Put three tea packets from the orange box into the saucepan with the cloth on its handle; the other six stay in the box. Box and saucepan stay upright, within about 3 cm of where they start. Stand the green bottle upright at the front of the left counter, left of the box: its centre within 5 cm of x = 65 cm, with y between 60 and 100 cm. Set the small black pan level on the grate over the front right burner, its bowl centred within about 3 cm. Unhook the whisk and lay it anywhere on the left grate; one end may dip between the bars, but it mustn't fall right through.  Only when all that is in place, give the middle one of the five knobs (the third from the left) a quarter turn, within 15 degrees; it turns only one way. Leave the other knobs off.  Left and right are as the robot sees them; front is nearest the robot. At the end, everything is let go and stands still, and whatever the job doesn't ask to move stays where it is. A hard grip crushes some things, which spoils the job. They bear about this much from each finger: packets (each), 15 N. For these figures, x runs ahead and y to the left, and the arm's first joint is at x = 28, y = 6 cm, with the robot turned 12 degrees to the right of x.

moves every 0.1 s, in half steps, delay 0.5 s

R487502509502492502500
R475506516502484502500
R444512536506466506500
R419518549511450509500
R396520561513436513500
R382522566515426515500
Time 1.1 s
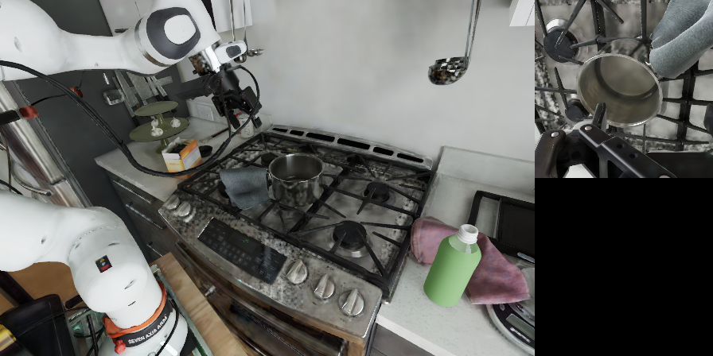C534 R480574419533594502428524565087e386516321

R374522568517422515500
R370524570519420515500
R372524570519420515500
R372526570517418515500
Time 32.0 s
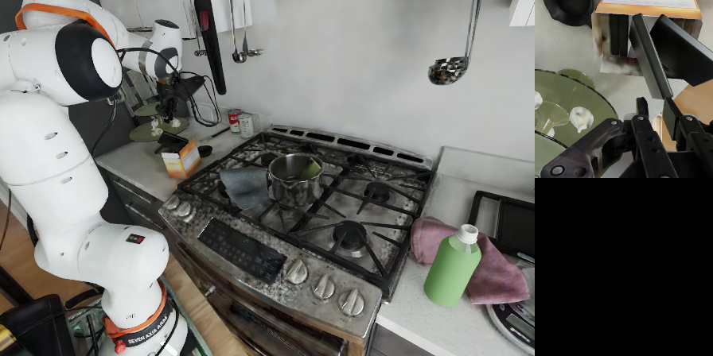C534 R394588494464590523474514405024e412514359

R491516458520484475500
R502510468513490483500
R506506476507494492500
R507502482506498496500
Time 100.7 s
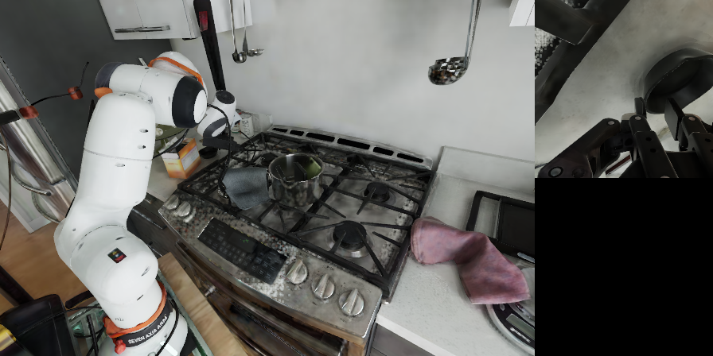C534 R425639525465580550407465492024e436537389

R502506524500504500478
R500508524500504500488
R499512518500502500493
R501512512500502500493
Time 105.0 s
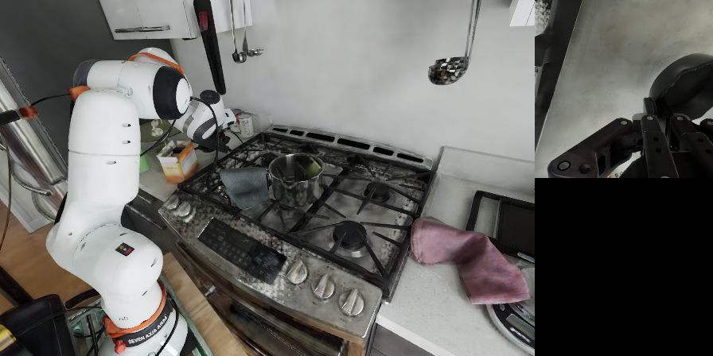C534 R427635526481579558409464519007e428532388

R605444457508524497493
R634426435510530495493
R647418415510532495493
R645416393508528496493
R641420379504522496493
R630426363498510496493
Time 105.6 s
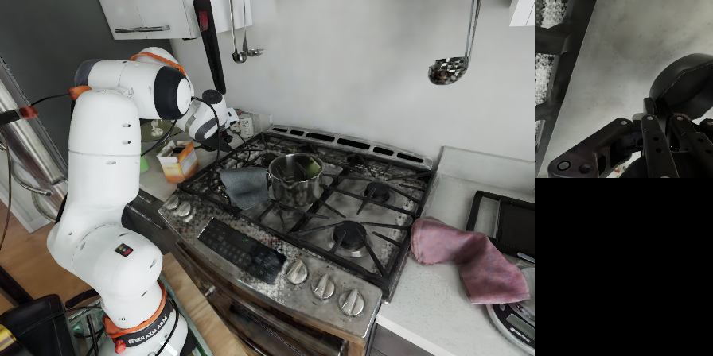C534 R432633526483578560409464522007e429532386

R621432352492502501493
R610436343488494503493
R606438337486492503493
R600442333486492503493
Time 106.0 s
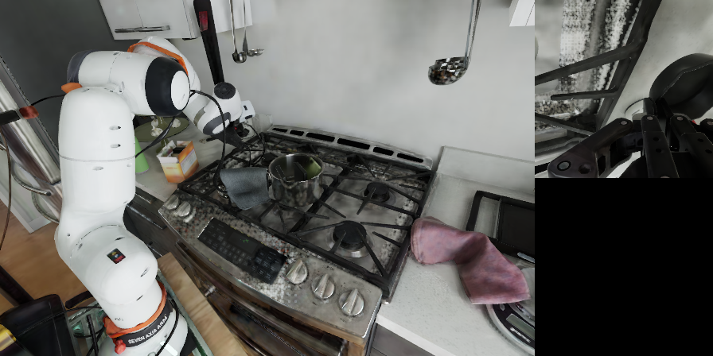C534 R455622519493574566413463533007e432526378

R597446331486492503493
R593452330490494503493
R591454330492494503493
R587458328494494502493
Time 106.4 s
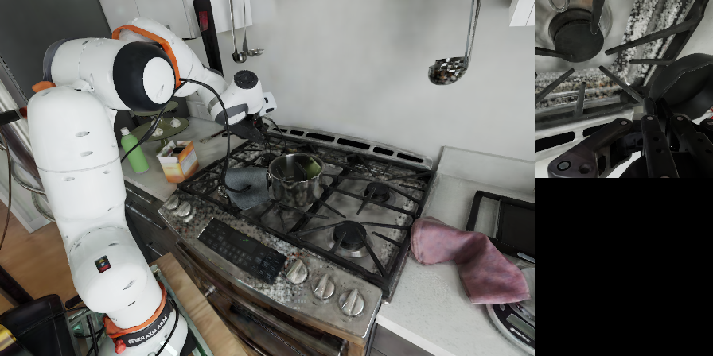C534 R477612502494575565414463535007e431520366

R585460328494494504493
R583462328496496504493
R583464330496496504493
R584466332496496502493
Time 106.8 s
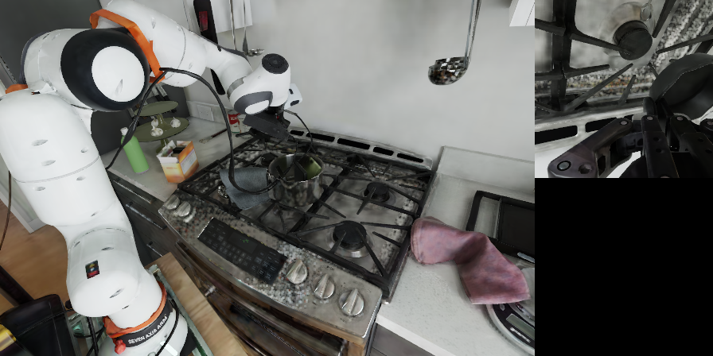C534 R497603477491579561412465532007e427515355

R584468332496494502493
R586472332496494502493
R585478330496494502493
R585488330496494502493
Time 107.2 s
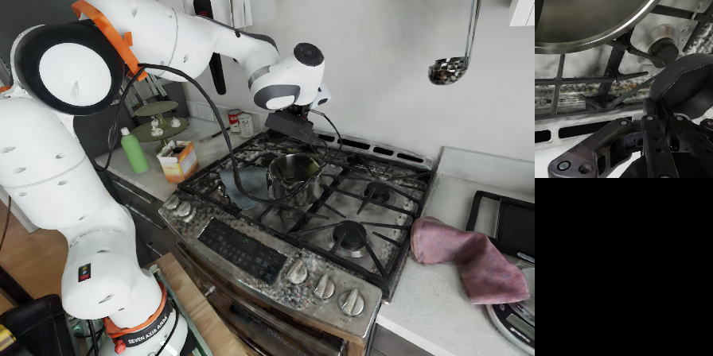C534 R511598456489579560412464530007e426514350

R588498332496494504493
R590522338496494504493
R592542342496496504493
R587582358496498506493
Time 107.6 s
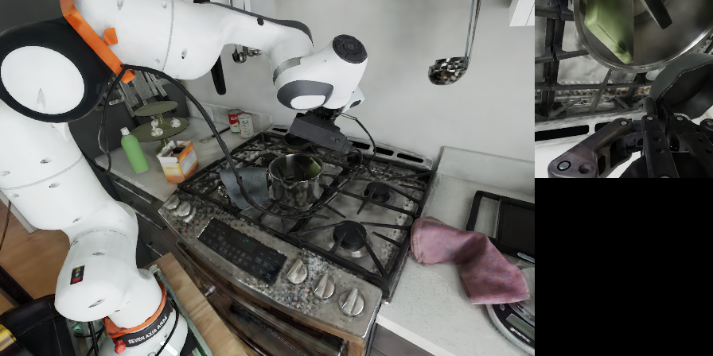C534 R527592429487579560411465528007e428514345

R580612373496502506493
R566636398497504508493
R555648416496504506493
R540636443496504504493
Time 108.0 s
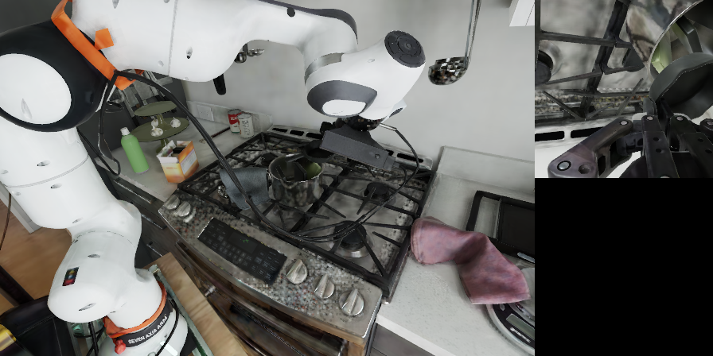C534 R539592408487579560410466526007e433515342

R528622464
R517590483
R510566493
R504544496
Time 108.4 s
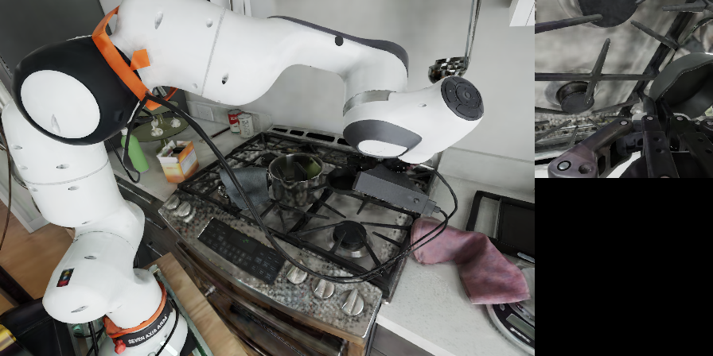C534 R550608389487579560410465526007e444519341

R502532498
R500520498
R498510498
R498510496
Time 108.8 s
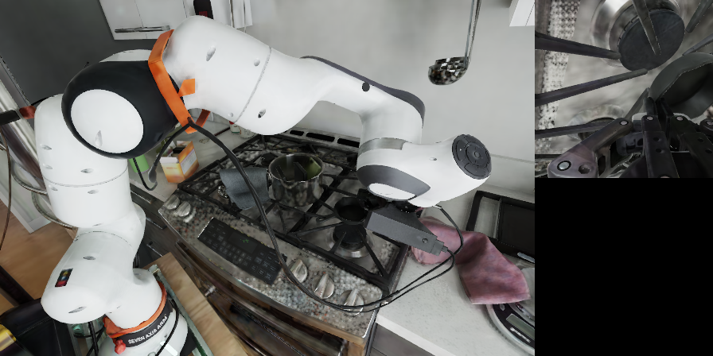C534 R554628384486580559410464527007e454524341

R498510496
R498510496
R498510496
R498510496
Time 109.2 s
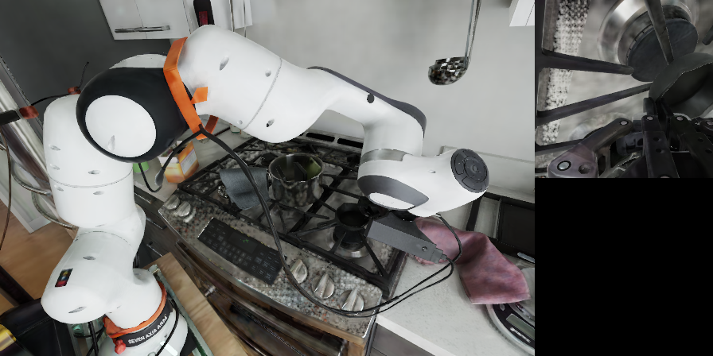C534 R555631384486580559410464527007e456525341

R496510496
R496510496
R496510496
R496512496498502502519
R494512496498502502519
R494512496498502502518
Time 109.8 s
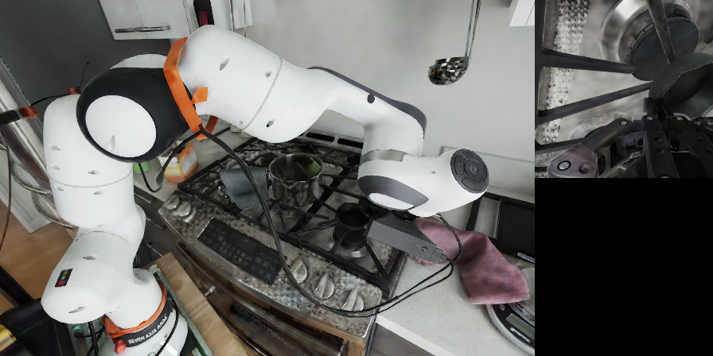C534 R555631384486579559410465527007e456525341

R496504498498502502510
R498474500
R500448502
R490420495498500498512
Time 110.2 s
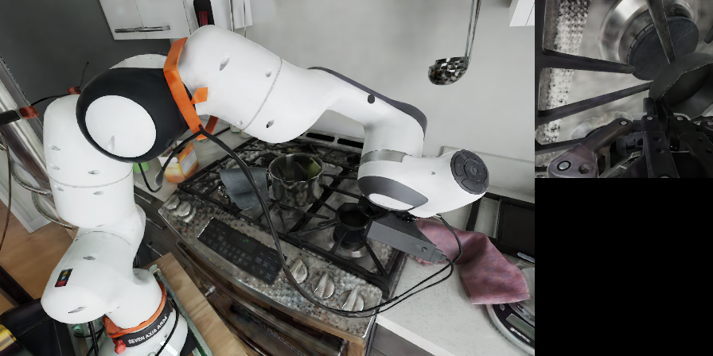C534 R555631384487579560411464528011e456525341

R475396488498500498512
R434412464490506495510
R394440437482512493500
R350476411473518490500
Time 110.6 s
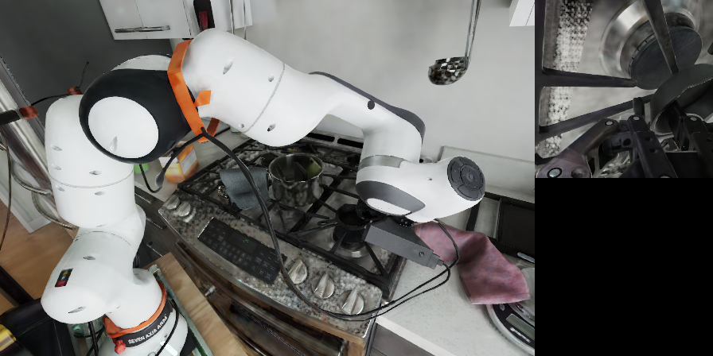C534 R555633383487580559411464529026e456525341

R323498397469522486500
R305508392467524482500
R297510391467524480500
R301508392467524480500
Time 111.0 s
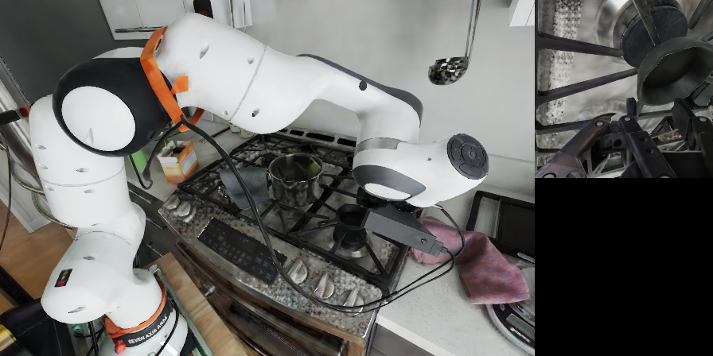C534 R554623382491580559411467531038e449521340

R309506398469524480500
R336502410473522482500
R359502425475518484500
R392498443481514485500
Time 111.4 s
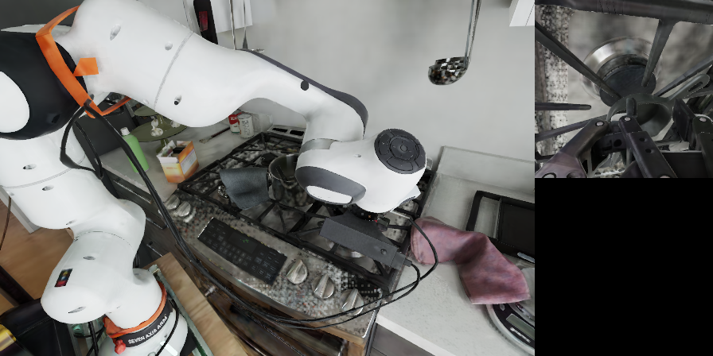C534 R535624369501588548413477545038e427513338

R421496457483510489500
R450494471488506493500
R473494480492504495500
R487494487494502496500
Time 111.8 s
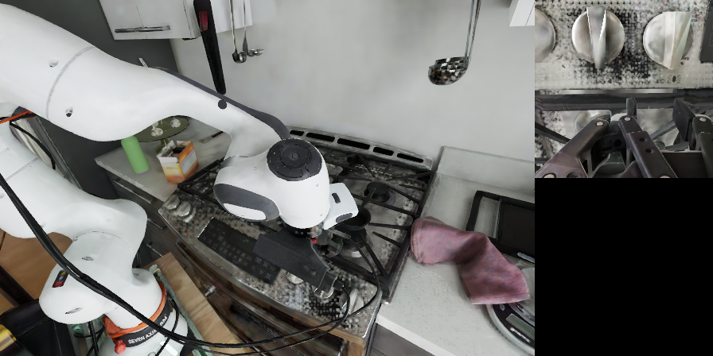C534 R511627355513593535418490556038e397513336

R493494488
R495496490
R495494490
R496494492
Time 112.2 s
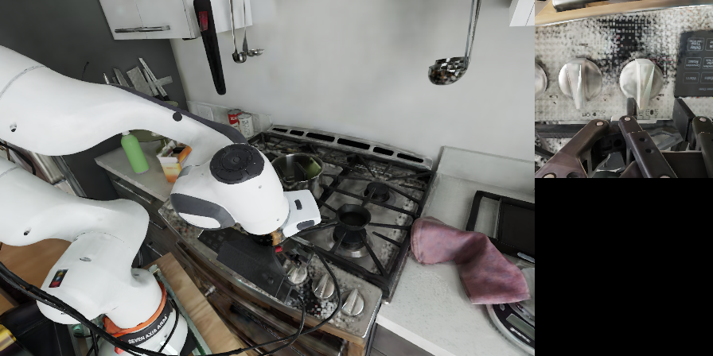C534 R500627350519594528421497561038e380517337

R496496496
R496498498
R496500500
hold
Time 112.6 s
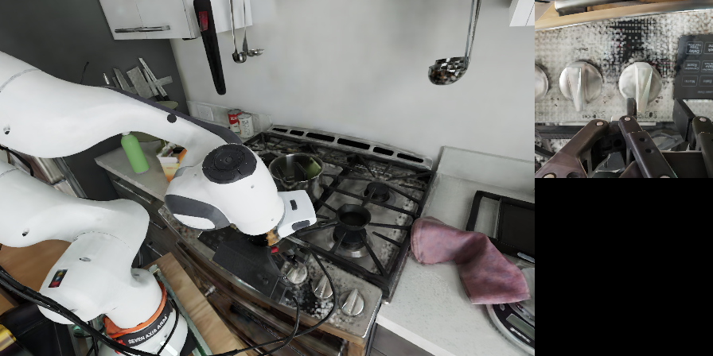C534 R499627349520594527421499561038e377518338

hold
hold
hold
R504518502
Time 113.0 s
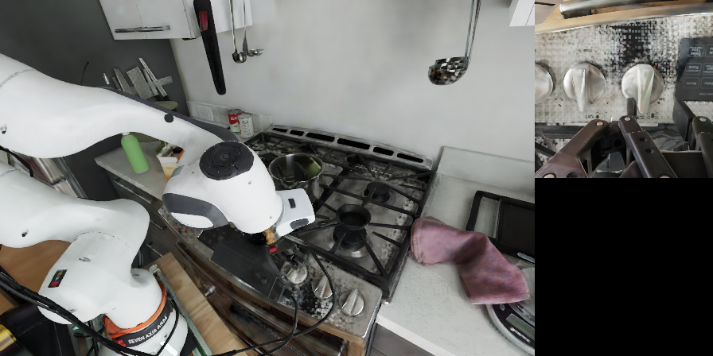C534 R499627349521594526421501562038e376519338

R508536503
R514556507
R523570513
R525570518
R523564523
R521544517
R519528513
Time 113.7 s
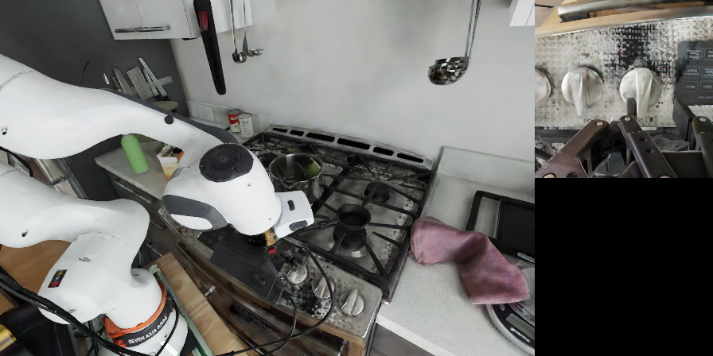C534 R498628348520595525421500562038e377518338

R517514509
R517506509504498496500
R517502509504496496462
R517504509506496496462
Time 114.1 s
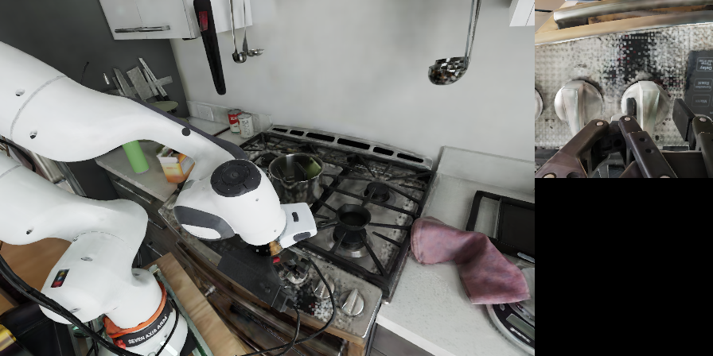C534 R499637349519595524422500562038e385515337

R514504507504498498464
R510506505504498500474
R506506506502498502483
R504506506500500502484e515496511
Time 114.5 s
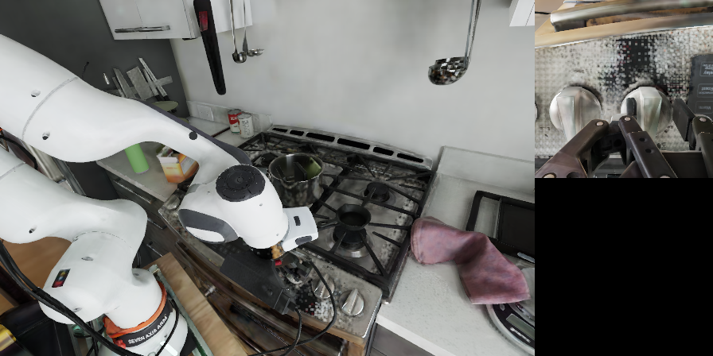C534 R500639350519595524422500562037e388514336

R504504506496478494484e512496505
R504504506489454489490
R504504504481418479490
R502504504476392471490
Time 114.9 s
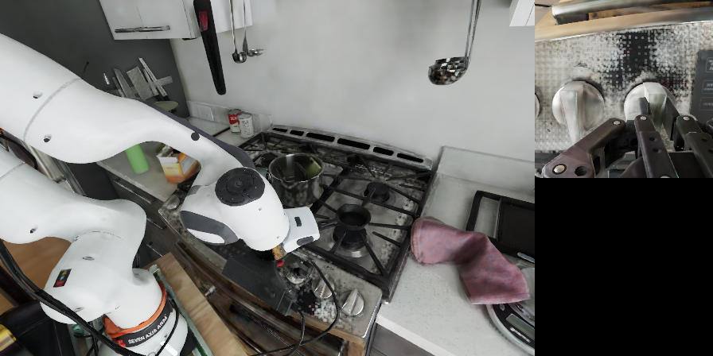C534 R501639350521594526421500561016e389514335

R502502504470372466490
R500502504468364462490
R498502504468360462490
R498500504467358460490
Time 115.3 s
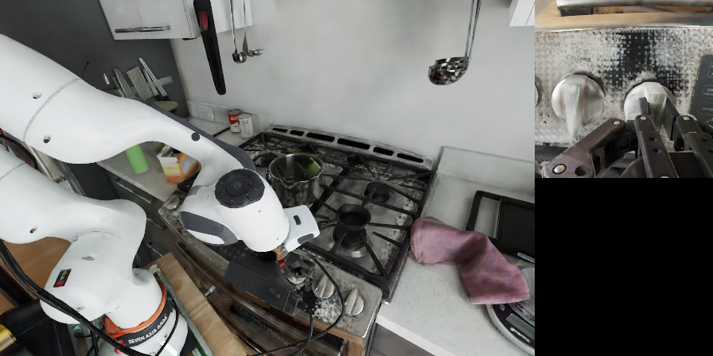C534 R501639350521594526411507546016e390514334

R496500504470372464490
R494500504474386470490
R490502505481426479490
R488502505489456489490e490508471
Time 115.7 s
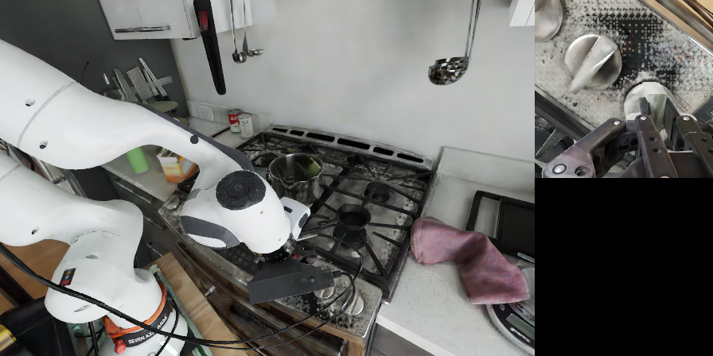C534 R502639349521594527405527481016e390514330

R488502503494480494490e489506479
R488502503496490498490
R488502503496494500490
R486502503
